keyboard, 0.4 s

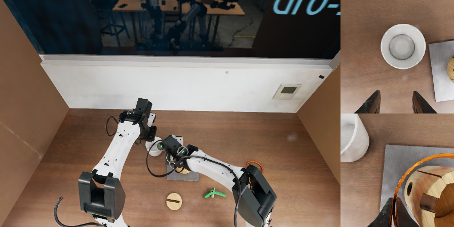R 26 780 404, -9 86 49, 100 9 2, 3. L -102 674 452, 6 94 34, 98 0 -19, 30. Camera 889, 1 75 66, 100 -1 0

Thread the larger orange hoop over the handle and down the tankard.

R> f18 l2 x3
